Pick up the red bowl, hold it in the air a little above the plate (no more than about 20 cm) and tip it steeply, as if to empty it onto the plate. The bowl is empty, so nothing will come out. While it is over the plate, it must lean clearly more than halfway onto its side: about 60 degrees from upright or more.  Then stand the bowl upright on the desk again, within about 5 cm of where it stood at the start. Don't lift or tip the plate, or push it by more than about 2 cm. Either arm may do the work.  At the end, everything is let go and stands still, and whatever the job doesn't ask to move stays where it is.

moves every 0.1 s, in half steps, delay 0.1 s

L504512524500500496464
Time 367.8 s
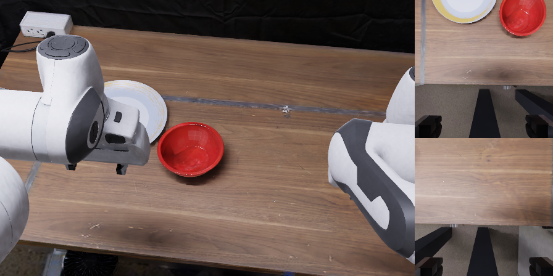C552 R576697367500600497599499489079e561609255 L449696383499600499599501489078e437609270

L508524545499500494464
L516546585499500488481
L523566614496500482500
L530584638494502478506
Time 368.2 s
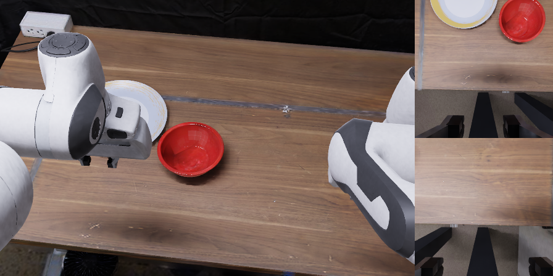C552 R576697367500600497599499489078e561609255 L450698389502600501599498490040e438607277

L531596652492502479500
L534604659492504479500
L534608663494504478500
L536614661494504478500
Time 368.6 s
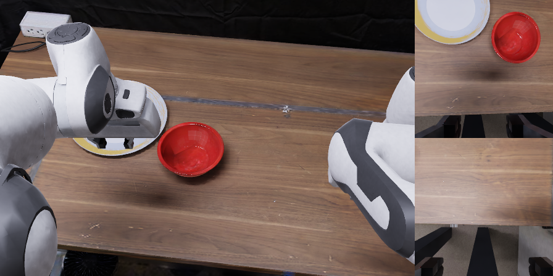C552 R576697367500600497599499489078e561609255 L455710408513599499599487490042e440603304

L536616657496504478500
L536618645496504480500
L535618635498504480500
L535612611498502484500
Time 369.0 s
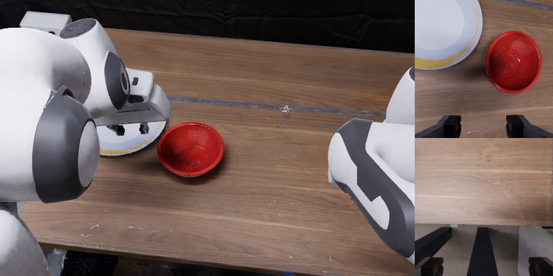C552 R576697367500600497599499489078e561609255 L460725428524597497597476490042e444608331

L537606591498502484500
L532590563501502486500
L526576544501502488500
L515548527501502492500
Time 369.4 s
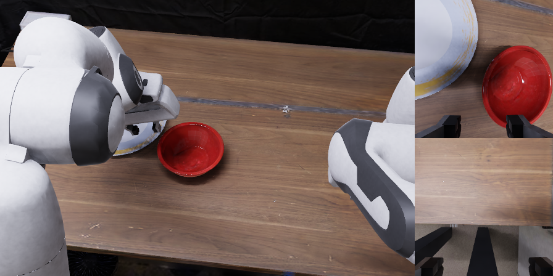C552 R576697367500600497599499489078e561609255 L465739439530595495595469490042e448617348

L506526518501502494500
L503510514
L501504510
L503502508
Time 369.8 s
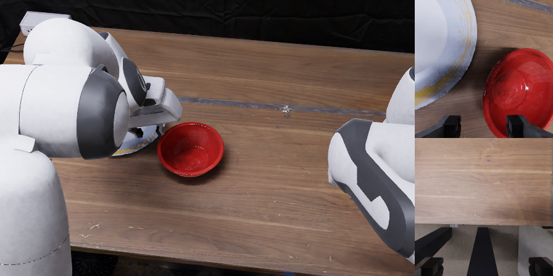C552 R576697367500600497599499489078e561609255 L466743441532595495594468490042e448620353

L502504504
L500506504
L500506502
L500504502
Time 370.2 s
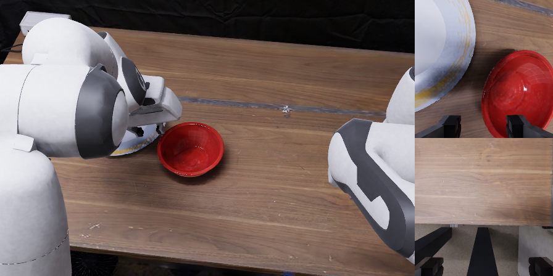C552 R576697367500600497599499489078e561609255 L466743442533594495594467489042e448621353

hold
hold
hold
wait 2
L506512499500500500514
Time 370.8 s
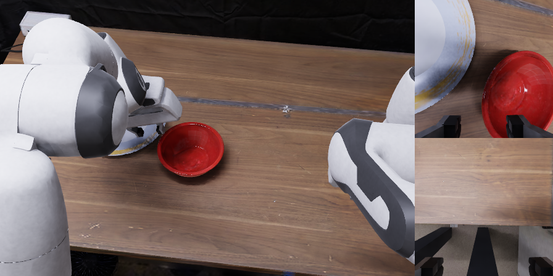C552 R576697367500600497599499489078e561609255 L466744442533594496593466489042e448621354

L512526497500500500514
L522546496500500500507
L530562495
L530568495
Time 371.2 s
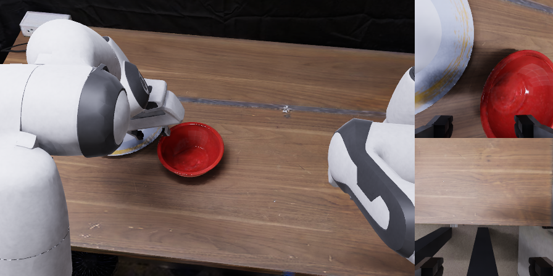C552 R576697367500600497599499489078e561609255 L468747442534594496593466489056e448622355

L528566497
L522554502
L517542504
L513530505
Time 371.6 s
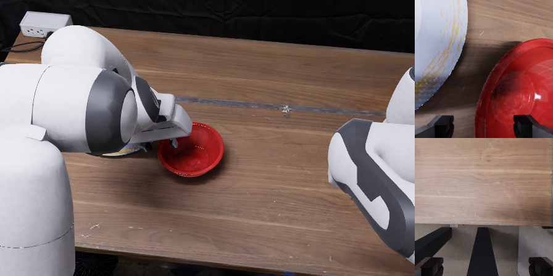C552 R576697367500600497599499489078e561609255 L472757441534594495593466489055e450627360

L511524505
L508514503
L506508503
L504502502
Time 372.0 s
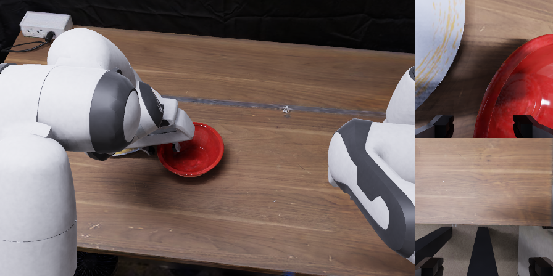C552 R576697367500600497599499489078e561609255 L473760441534594495593466489055e450629362

hold
hold
hold
L502500500500500502460
L502500500500500502460
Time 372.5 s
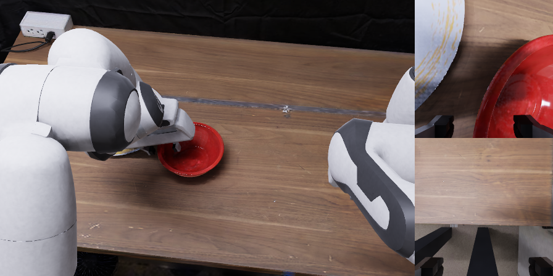C552 R576697367500600497599499489078e561609255 L474760441534594496593466489047e450629362

L500500500500500502461
L498500500500500502482
hold
L496502498
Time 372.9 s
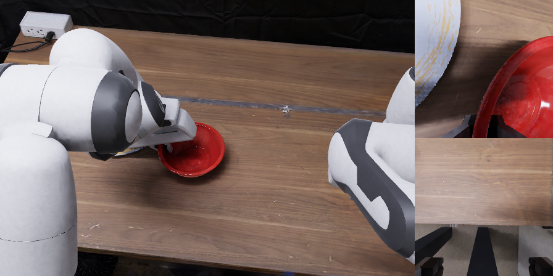C552 R576697367500600497599499489078e561609255 L474760441534594496593466489004e451629362

L496502498
L496488498
L496476498
L496448498
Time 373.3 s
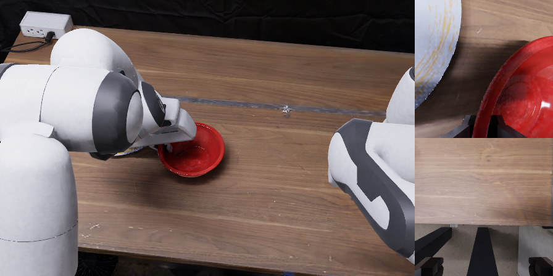C552 R576697367500600497599499489078e561609255 L474760442533594496594467488004e451629362

L496422498
L486402503
L478388504
L466400505
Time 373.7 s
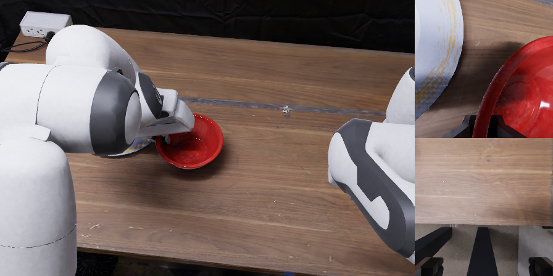C552 R576697367500600497599499489078e561609255 L473753444533594498594467488004e451626359

L459416510
L459440510
L463458510494498501496
L474472503494498501496
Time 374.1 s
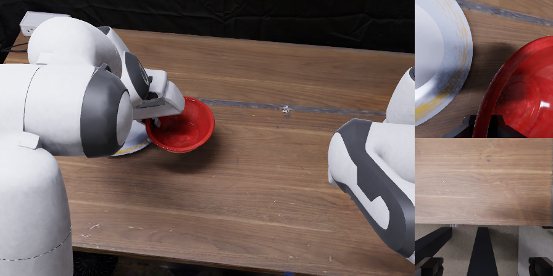C552 R576697367500600497599499489078e561609255 L467742447533594499594467488004e449622354

L488480497494500501497
L495484492494500501497
L499484492494500501497
L499486492494500501497
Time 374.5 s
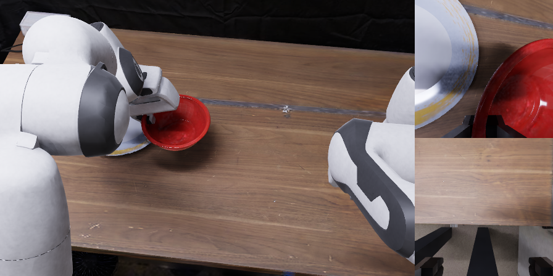C552 R576697367500600497599499489078e561609255 L465741448533594499594467488004e448622354

L499486492494500501497
L499486492
L499488494
L500492496
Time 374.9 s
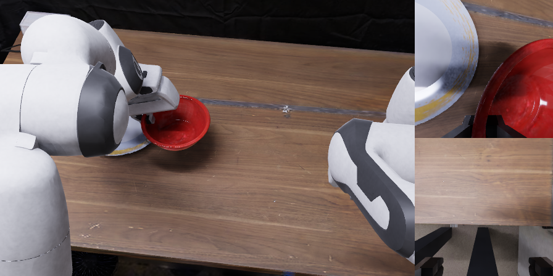C552 R576697367500600497599499489078e561609255 L465740448533595497594467489004e447621354

L502496498
hold
L502502498
L500504498
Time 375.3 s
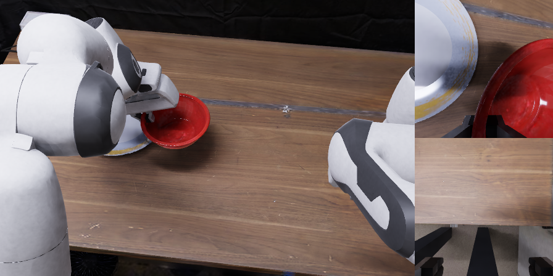C552 R576697367500600497599499489078e561609255 L465739447533594496594467489004e447621353

L500504498
L498504498
L498504498
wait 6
L479492514
L459484528
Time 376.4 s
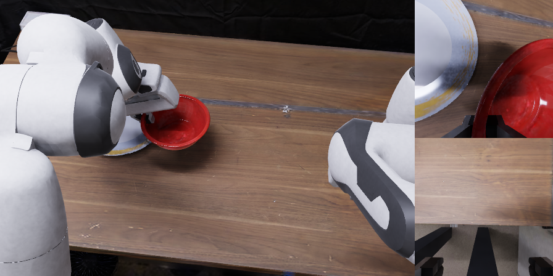C552 R576697367500600497599499489078e561609255 L465739447533594496594467489004e446621354

L421478554
L395474575
L370480593500504502497
L362488604500506504497
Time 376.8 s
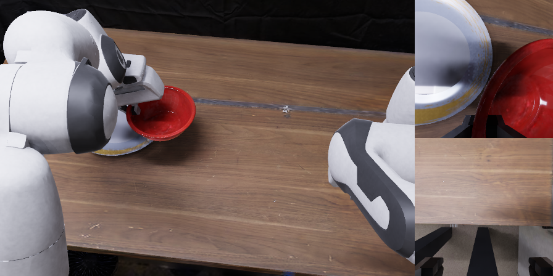C552 R576697367500600497599499489078e561609255 L454735452532595497594468491004e443622355

L371490603500506522497
L389490599502506538497
L420484586503506552497
L447478574504504558497
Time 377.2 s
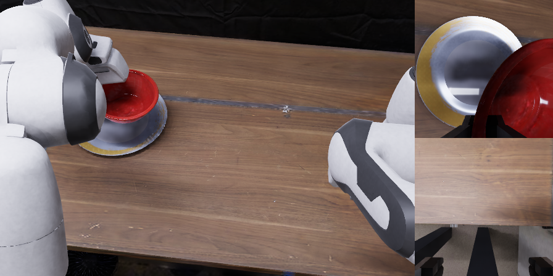C552 R576697367500600497599499489078e561609255 L432732464520598498597479489004e439627360

L470476561506502562497
L479474554508500563497
L486476546508500565497
L492476539510500565497
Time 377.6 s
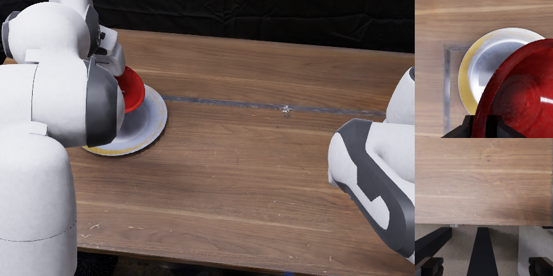C552 R576697367500600497599499489078e561609255 L425728471490599500599510488004e445629362

L499478534510500565497
L505478532510500565497
L513478529513500567497
L518478524513500567497
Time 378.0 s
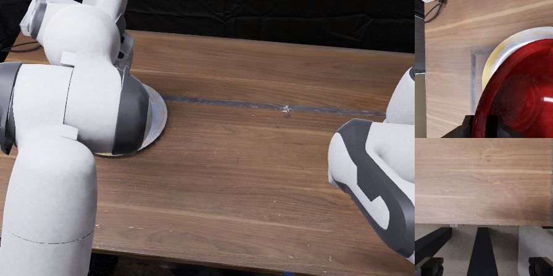C552 R576697367500600497599499489078e561609255 L425725474458591504590542488004e455631362

L522480520510500565497
L526480516510498563497
L524482516510498557497
L522482516509498551497
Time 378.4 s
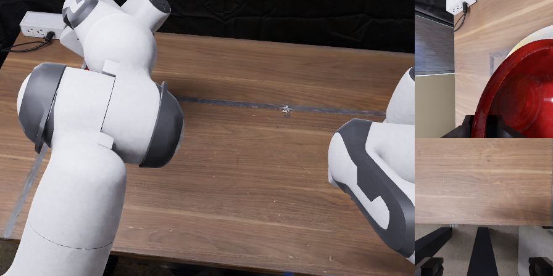C552 R576697367500600497599499489078e561609255 L428723474433574507573567490004e466635362

L518482518508500541497
L516482517508500535497
L510482517507500525497
L508482515506498518497
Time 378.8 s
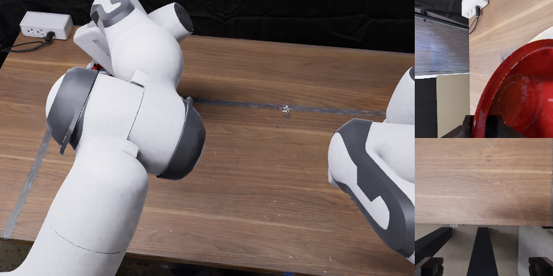C552 R576697367500600497599499489078e561609255 L430723474421561509560579491004e472639362

L506482516505498512497
L505480514503500510497
L505482514503500510497
L507482513503500508497
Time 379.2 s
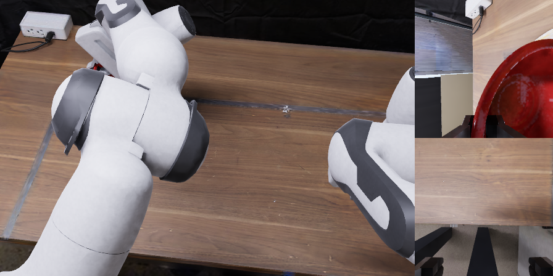C552 R576697367500600497599499489078e561609255 L430723475419558509558581492004e474640362

L509488511503500508497
L509494507
L504498504
hold
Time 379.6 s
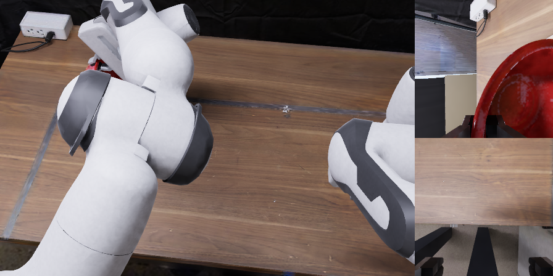C552 R576697367500600497599499489078e561609255 L431721476417555510555583493004e475641362

L496500500
L496500498
hold
hold
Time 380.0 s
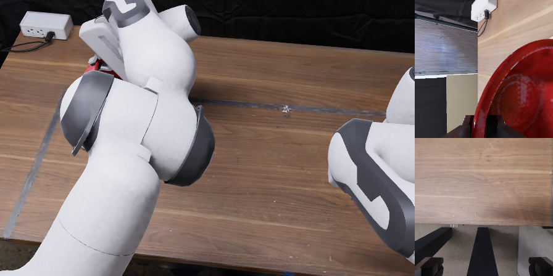C552 R576697367500600497599499489078e561609255 L431721476417554510554584493004e476642363

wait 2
L496502498499500488497
L490504499498500478497
L482508500496500460497
L476510502493502444497
L474510501490504435497
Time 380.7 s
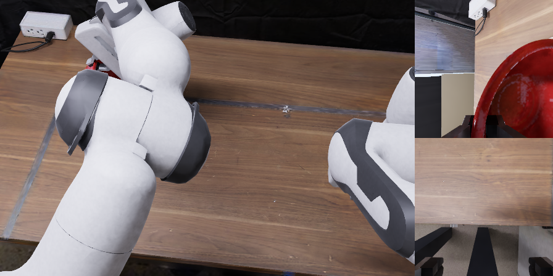C552 R576697367500600497599499489078e561609255 L429722477421560508560580495004e473641363

L476506496491506429497
L483508494491506427497
L493510489493508426497
L504516483493508426496
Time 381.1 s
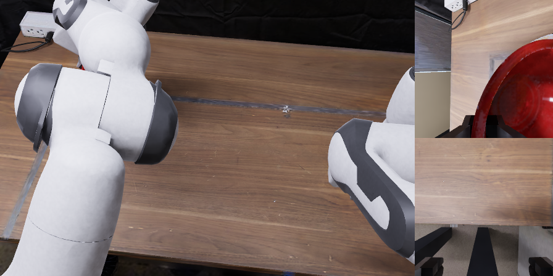C552 R576697367500600497599499489078e561609255 L424724477444583504582556493004e461636365

L512518481495508428496
L522520476495508428496
L528520473497508430496
L539520466497508430496
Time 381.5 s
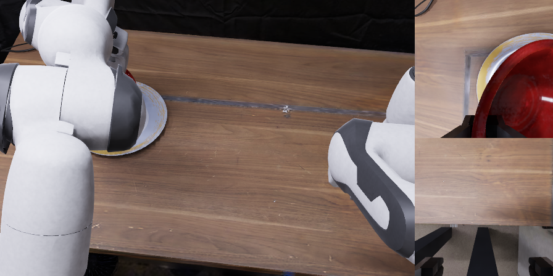C552 R576697367500600497599499489078e561609255 L424728476476597500597524492004e450634366

L546518459497508430496
L563518448495506430496
L577516440495506430496
L605512421498506442496
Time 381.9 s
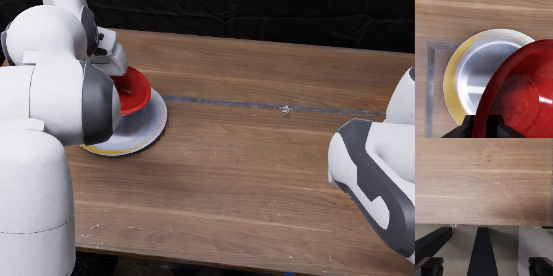C552 R576697367500600497599499489078e561609255 L430734471510599497599490491004e442632365

L628506407499506454496
L644502393501506472496
L652498389505506485496
L646508387507504493496
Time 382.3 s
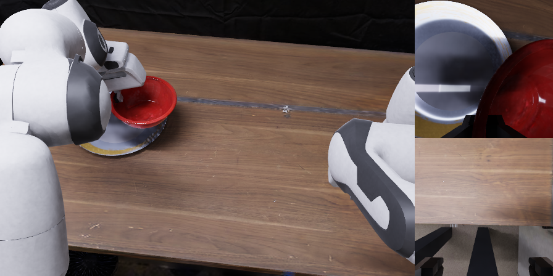C552 R576697367500600497599499489078e561609255 L448738461531595493594468491004e440629362

L638518388508502497496
L609538403506498499496
L580554418506496499496
L547560443504496500496
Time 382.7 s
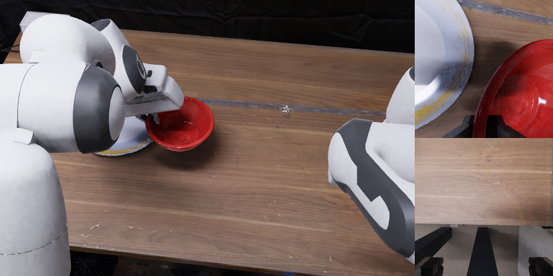C552 R576697367500600497599499489078e561609255 L469743447533594493594467488004e446624357

L523560464504496500496
L508554481506496499496
L503552494506498497496
L504544498506500497496
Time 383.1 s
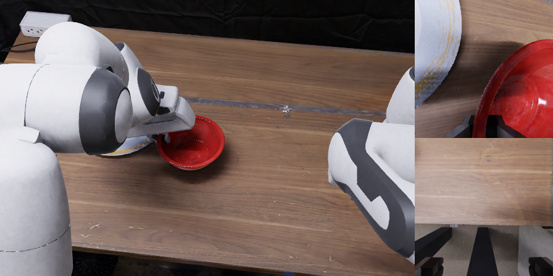C552 R576697367500600497599499489078e561609255 L473752441532594494594467490004e448625358

L502536500506502497496
L502528504506502497496
L503522506508502497496
L503516508508502495496
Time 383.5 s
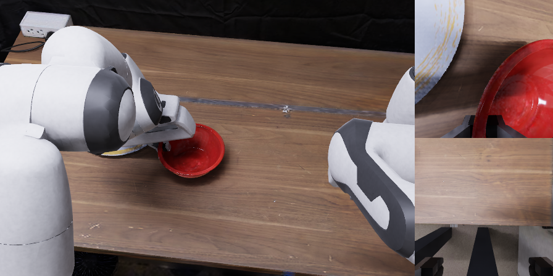C552 R576697367500600497599499489078e561609255 L473758440532595493594468491004e449628361

L503514508508502495496
L503512508506502495497
L503512508506502497497
L503512508506502497497
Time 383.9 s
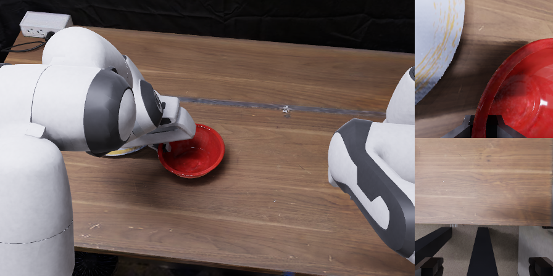C552 R576697367500600497599499489078e561609255 L474759440532595494594467491004e449628361

L503512508506502497497
L503512508506502497497
L503512508506502497497
L501510506
L500510504
L500510504
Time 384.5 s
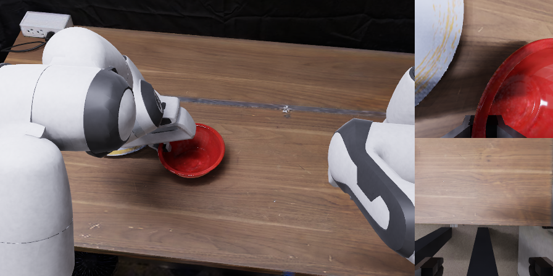C552 R576697367500600497599499489078e561609255 L474759441532594495594467490004e449628361

L500510504
L500510502
L500510502502500500540
L500510502502500500540
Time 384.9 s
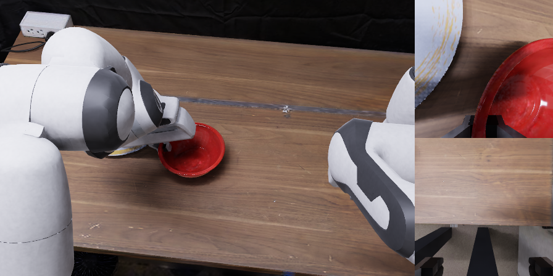C552 R576697367500600497599499489078e561609255 L474759441533594496594467489007e448629361

L500508500500500500540
L500500502500500500523
L500490504502500498506
L500486504
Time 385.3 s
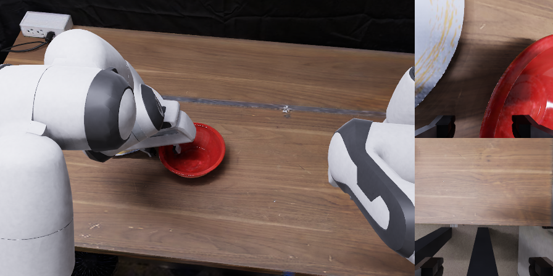C552 R576697367500600497599499489078e561609255 L474762441533594496594467489054e448630363

L500488500
L500490496
L499492494
L493474495
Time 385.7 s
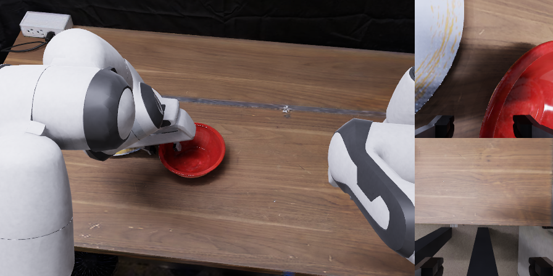C552 R576697367500600497599499489078e561609255 L474761442533594497594466489055e448630363

L485456495
L477428494
L469408489
L466404485
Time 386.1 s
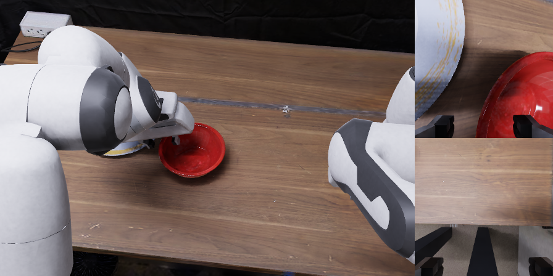C552 R576697367500600497599499489078e561609255 L473755444535594498593465489055e447627360

L466408481494502505500
L472426477493502507500
L478442476493500507500
L484468477493498507500
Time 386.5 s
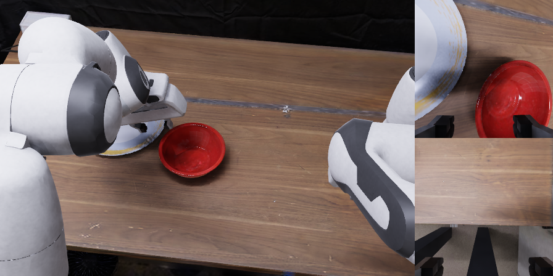C552 R576697367500600497599499489078e561609255 L469742445536593499593464487055e446621354

L488486477493498507500
L490498479493498507500
L490502481493498507500
L490502483492496505500
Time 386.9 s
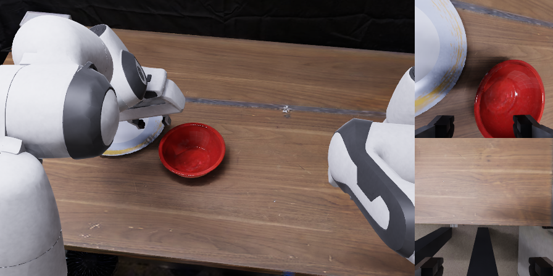C552 R576697367500600497599499489078e561609255 L469739444535593499593465487055e445619351

L490500483492496505500
L493498487494498505500
L495496490
L499496494
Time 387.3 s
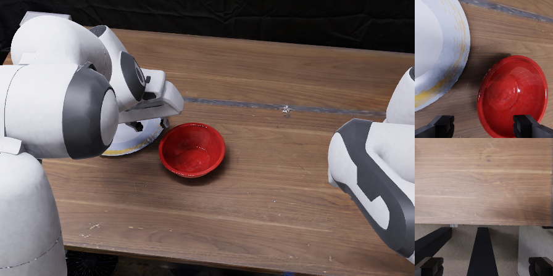C552 R576697367500600497599499489078e561609255 L468739443534594496593466488055e445619351

hold
hold
hold
hold
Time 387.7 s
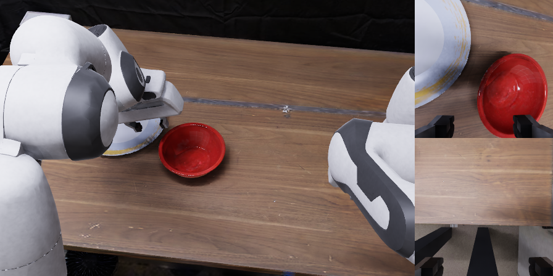C552 R576697367500600497599499489078e561609255 L468738442533594496594466489055e445618350

hold
hold
hold
hold
